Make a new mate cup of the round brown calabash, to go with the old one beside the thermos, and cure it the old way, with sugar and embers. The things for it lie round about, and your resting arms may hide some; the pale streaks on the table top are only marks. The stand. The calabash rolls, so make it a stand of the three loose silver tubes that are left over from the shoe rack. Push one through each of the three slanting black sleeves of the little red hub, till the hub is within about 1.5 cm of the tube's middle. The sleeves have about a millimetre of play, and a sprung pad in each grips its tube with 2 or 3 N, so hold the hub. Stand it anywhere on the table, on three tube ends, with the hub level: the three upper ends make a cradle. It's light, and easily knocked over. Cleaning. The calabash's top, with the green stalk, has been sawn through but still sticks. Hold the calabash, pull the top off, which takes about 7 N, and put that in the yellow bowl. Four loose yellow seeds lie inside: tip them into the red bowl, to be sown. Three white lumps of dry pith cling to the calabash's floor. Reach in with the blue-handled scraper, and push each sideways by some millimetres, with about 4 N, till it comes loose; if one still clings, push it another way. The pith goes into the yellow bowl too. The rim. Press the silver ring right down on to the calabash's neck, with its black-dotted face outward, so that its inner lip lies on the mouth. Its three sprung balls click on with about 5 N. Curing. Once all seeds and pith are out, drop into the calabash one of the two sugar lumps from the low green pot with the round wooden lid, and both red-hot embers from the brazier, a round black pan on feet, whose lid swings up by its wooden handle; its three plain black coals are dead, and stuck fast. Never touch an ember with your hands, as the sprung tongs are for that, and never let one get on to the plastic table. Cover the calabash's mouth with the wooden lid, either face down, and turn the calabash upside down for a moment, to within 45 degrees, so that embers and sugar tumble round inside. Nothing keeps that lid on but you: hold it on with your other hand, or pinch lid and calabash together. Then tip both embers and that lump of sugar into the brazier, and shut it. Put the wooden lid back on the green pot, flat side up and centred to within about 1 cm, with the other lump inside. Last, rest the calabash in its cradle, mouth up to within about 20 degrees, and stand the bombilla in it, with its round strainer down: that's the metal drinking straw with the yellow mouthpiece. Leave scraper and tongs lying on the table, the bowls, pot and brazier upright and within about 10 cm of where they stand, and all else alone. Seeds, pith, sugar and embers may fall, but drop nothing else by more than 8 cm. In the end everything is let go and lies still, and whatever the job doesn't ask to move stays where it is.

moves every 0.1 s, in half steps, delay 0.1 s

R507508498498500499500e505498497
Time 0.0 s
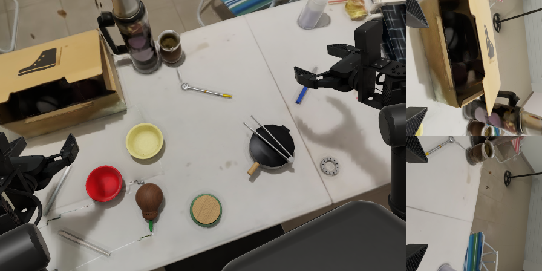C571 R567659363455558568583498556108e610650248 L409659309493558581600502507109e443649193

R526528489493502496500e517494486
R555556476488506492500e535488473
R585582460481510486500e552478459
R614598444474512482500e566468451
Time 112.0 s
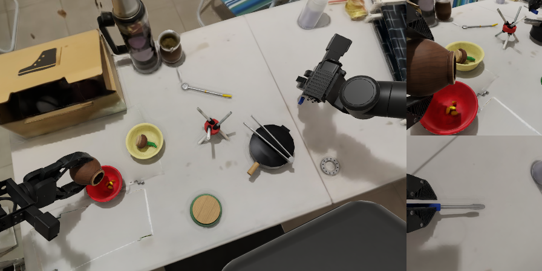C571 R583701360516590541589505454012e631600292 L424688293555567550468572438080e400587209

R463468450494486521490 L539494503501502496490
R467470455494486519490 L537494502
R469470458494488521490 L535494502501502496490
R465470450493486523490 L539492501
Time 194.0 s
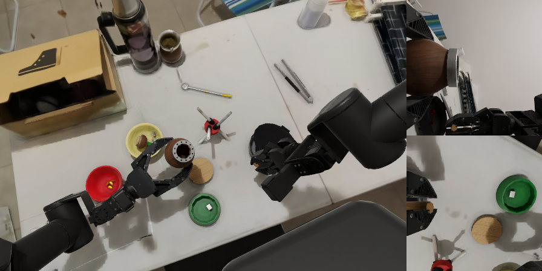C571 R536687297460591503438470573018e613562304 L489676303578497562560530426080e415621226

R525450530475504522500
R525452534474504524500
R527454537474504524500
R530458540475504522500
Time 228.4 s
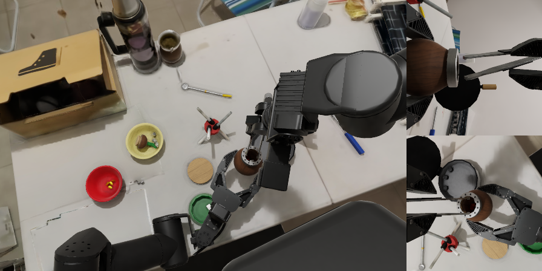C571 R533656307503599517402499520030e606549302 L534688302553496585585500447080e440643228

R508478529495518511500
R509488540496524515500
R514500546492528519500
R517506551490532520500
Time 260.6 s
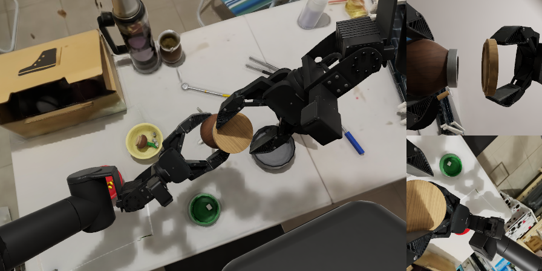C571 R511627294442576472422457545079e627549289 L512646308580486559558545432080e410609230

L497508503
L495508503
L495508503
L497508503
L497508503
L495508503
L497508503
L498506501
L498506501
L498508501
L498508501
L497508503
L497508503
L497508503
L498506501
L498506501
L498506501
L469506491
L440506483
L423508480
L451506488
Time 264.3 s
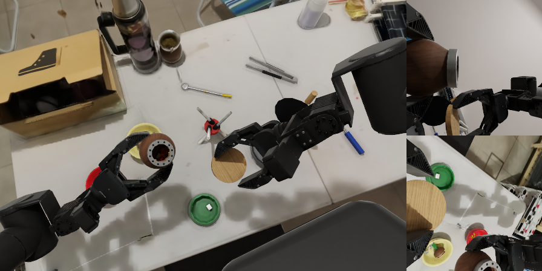C571 R511656284439576476438473573079e619556298 L479647297580486559558545432080e404604215

R503568470487516494490 L498504501
R503568470487516494490
R501570469487516494490
R502568471487516494490
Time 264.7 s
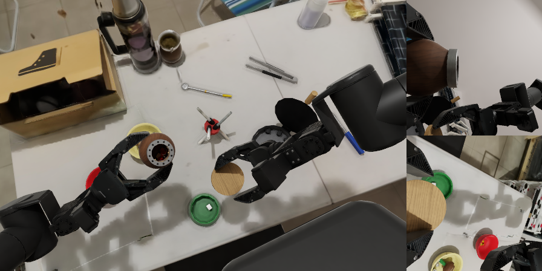C571 R511671278439576478448482584079e613564305 L479647297580486559558545432080e404604215

R502568471487516494490
R502568471487516494490
R502564471487514494490
R501540482491508495490
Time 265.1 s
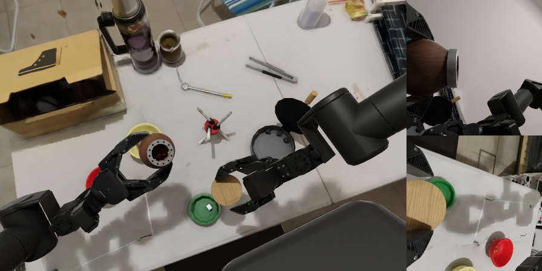C571 R511684273439576479458491590079e608573309 L479647297579487559558545432080e404604215

R498532485492508498490
R497532489494508498490
R500534485495508496490
R499526489496506499490
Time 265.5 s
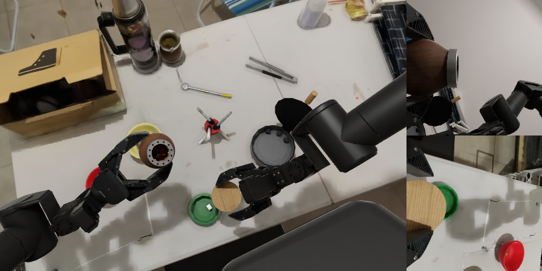C571 R511690271439576480463495593079e606579310 L479647297579487559558545432080e404604215

R499520489496504499490
R500518494496504499490
R498516493496504499490
R498516493
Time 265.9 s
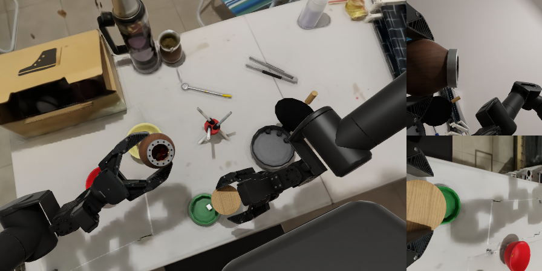C571 R511694270439576480466498594079e604583310 L479647297579487559558545432080e404604215

R498516493498504499490
R497512495
R499506496
R498502499
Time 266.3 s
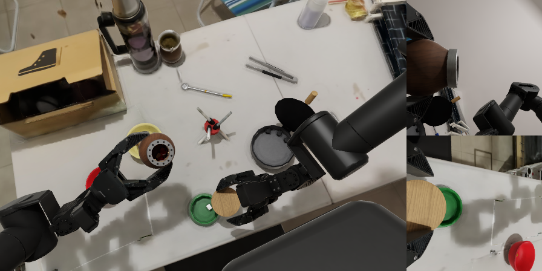C571 R511696269439577480468499595079e603585310 L479647297579487559558545432080e404604215

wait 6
R477510493498500499490
R456518487
R447522482
R454522485
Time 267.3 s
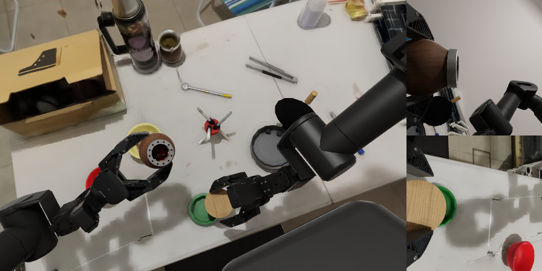C571 R504699267439576480468500595079e597589312 L479647297579487559558545432080e404604215

R470516489
R478516491
R481518494499500498490
R483518495
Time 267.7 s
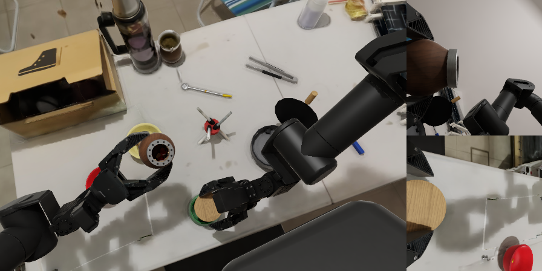C571 R499702265439576479468500595079e591593312 L479647297579487559558545432080e404604215

R488516497
R495516496
R496516499
R498508499
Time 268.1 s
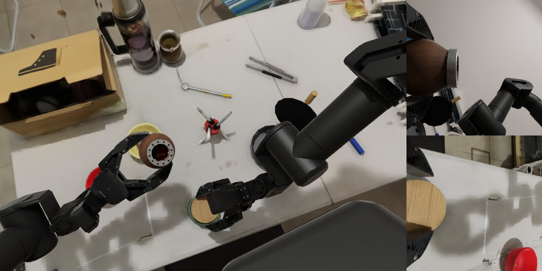C571 R497705265440577479468501595079e588596312 L479647297579487559558545432080e404604215

R500510500
R500512500
R500512500
R501506498
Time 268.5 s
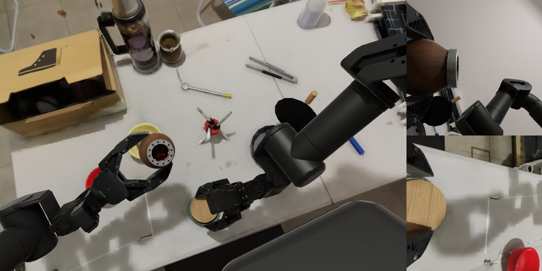C571 R496707265439577479468501595079e587597312 L479647297579487559558545432080e404604215

hold
hold
hold
R502502501500500500522
R502502501500500500522
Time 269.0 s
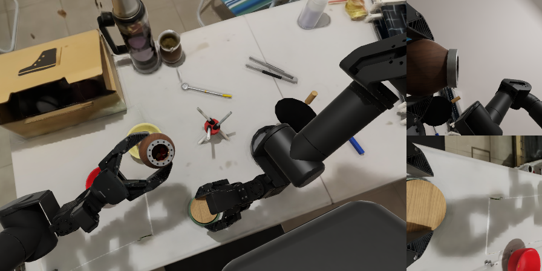C571 R496707265439577479468501595080e587598312 L479647297579487559558545432080e404604215

R502500501500500500519
R502500501500500500509
hold
hold
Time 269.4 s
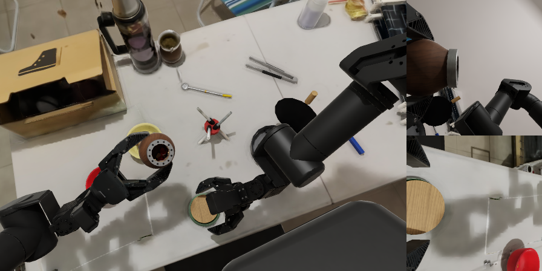C571 R496707265439577479468500595100e587597312 L479647297579487559558545432080e404604215

hold
hold
R508474507501500498460 L516508501489496495490
R514444515501498498460 L534518504479490492490
R511438518502496501460 L540516497479490494490
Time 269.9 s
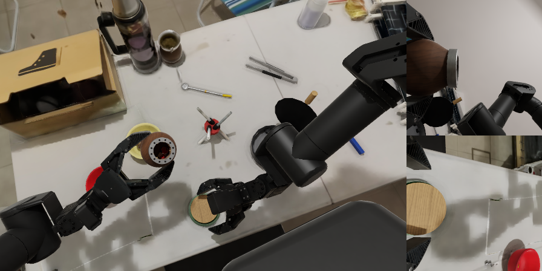C571 R498704265440577478467501595086e589595312 L481649298578489562561540431080e404604215

R522448531504494499473 L538514499479490494490
R537454538504494495487 L539514501478488491490
R537458544506494495495 L540512499479490492490
R539462545505492497500 L538512497479492492490
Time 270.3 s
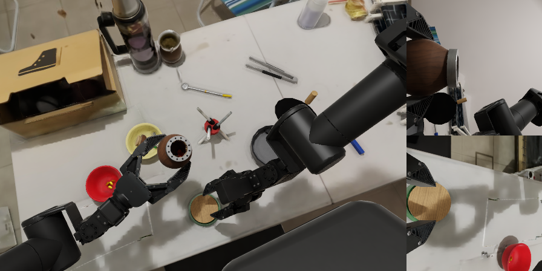C571 R503694270443579477463501593052e596584312 L489653299572496569568526431080e403603213

R544464550506492495500 L538514499479490492490
R546466555506494495500 L540514499479490492490
R525476534505496497500 L528506496487496494490
R527478535503496497500 L528508496487494494490
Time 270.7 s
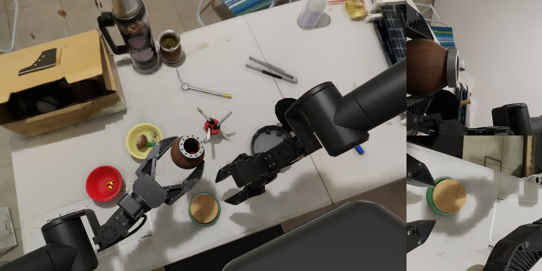C571 R512687280446581476458499591051e606573309 L496656299567503574574512434080e404604214

R539472536504492495500 L533516501481490494490
R545466555506492495500 L545514496479492492490
R525478534504496499500 L528504498489496495490
R526478539504496499500 L528508498487494494490
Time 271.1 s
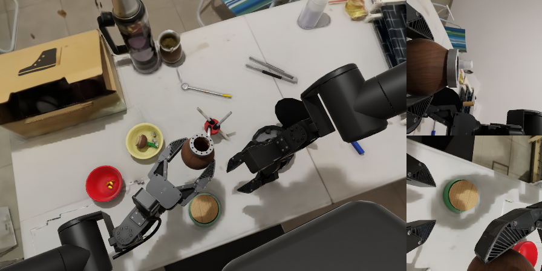C571 R520682286450583474453499588051e613567305 L502659299562510578578502437080e405606217

R540472541504492495500 L533516501481490492490
R544466557506494495500 L547514497479492492490
R524478538505498497500 L530504498487496494490
R526478539505496497500 L530504498487496494490
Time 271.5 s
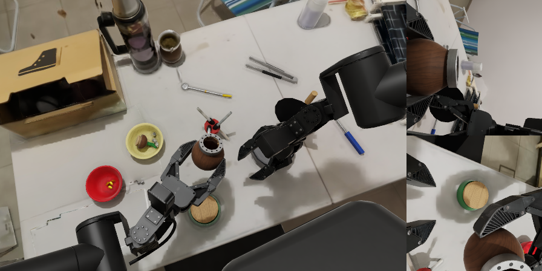C571 R527677293454585473448499586051e619563301 L507663300558518580582491443080e407608221

R540472543505492497500 L533512501483490495490
R544466557507494496500 L544512498481490492490
R527478537 L530504498488496492490
R525476536504496499500 L530506498487496494490
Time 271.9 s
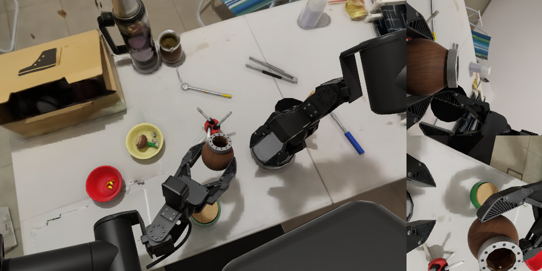C571 R534673299458587473444499583051e624560297 L512666300553525581585482450080e409611225

R540472541503492497500 L533512501483490495490
R546466557506494495500 L546510499479490492490
R526478539 L530504498487496494490
R525478536505496497500 L529504500489496495490
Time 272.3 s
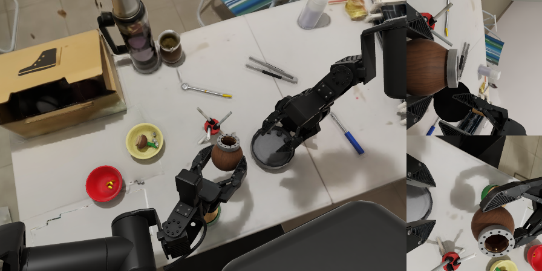C571 R542668307462588472440499580051e629558293 L518669300549533580587473458080e413615230

R538472540503492497500 L532512503483490493490
R546466555506492495500 L546512501480490490490
R529478538 L530506498489496495490
R525478536504496499500 L527504500489496495490
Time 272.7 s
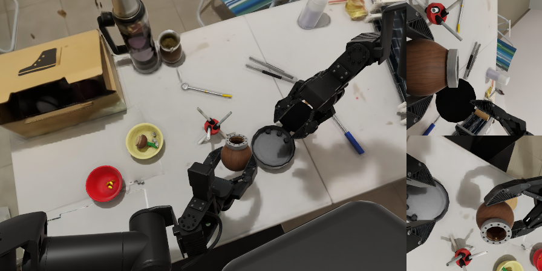C571 R549663314466590472435499576051e631558290 L524672301546541579588465467080e418619234

R538472540503492497500 L530512503481490494490
R547466553506494495500 L543514502479490492490
R527478535 L529506502489494495490
R527480537505496497500 L524508503489494495490
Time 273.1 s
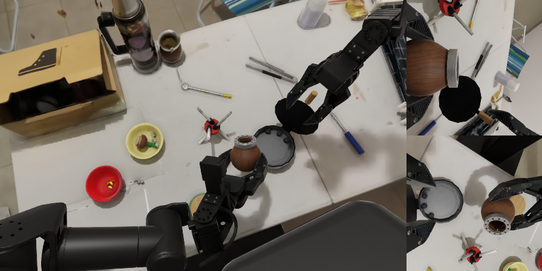C571 R556658321470591472431500573051e633557288 L530675301543549576588459477080e423622239

R540476541504492495500 L530512505483490493490
R546470555506492495500e504506499 L541512503479488492490
R527478537504496499500 L527506502489494495490
R527484535504496499500 L526506503489494495490
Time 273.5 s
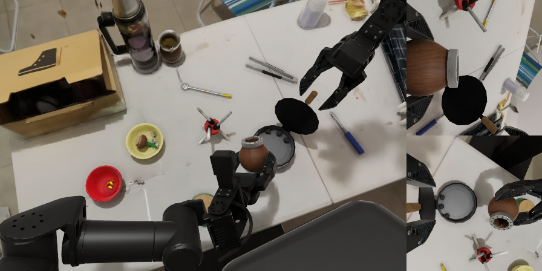C571 R565653329474593473428500569051e633558288 L537679301540557572587453488080e430627242

R540482541504492495500 L530514505481490494490
R548478556504492495500 L543512504479488492490
R527488535503494497500 L526504505489492495490
R508498515 L532512503483490493490
